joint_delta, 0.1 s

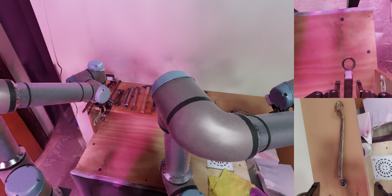R joints 24 -96 104 -113 -62 -139, 442 -662 494, 53 0 -85, -83 21 -52, 88. L joints 59 -85 113 -117 -90 -23, 484 176 300, 0 0 -100, 13 99 0, 29. Camera -237 -186 1029, 76 12 -63, 15 -99 0

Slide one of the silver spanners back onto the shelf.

L499504509487500505471
